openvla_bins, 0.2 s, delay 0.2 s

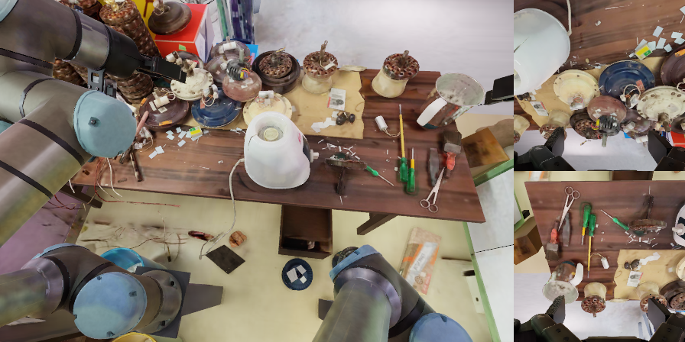R 413 -112 385, 11 -8 99, -99 -9 11, 88. L -202 -222 563, 40 -7 91, -89 -28 36, 88. Camera 756, -6 -43 -90

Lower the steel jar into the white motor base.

128 128 128 128 128 128 255 153 130 147 142 151 143 255
